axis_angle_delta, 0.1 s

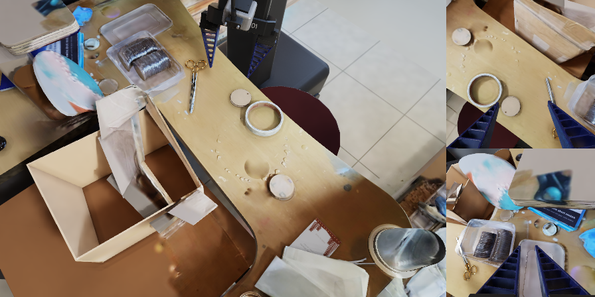R 425 -65 141, 62 27 -73, 15 -96 -23, 23. L 353 291 124, 45 21 -87, 55 -83 9, 74. Camera 626 575 549, -30 -34 -89, -75 67 0

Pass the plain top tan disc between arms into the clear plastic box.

right position: -0.2 3.3 -0.2; rotation: 0.56 0.80 0.22 4.2; gripper: 2.2
left position: -1.4 -0.5 -3.0; rotation: -0.11 0.53 0.84 10.1; gripper: 7.4
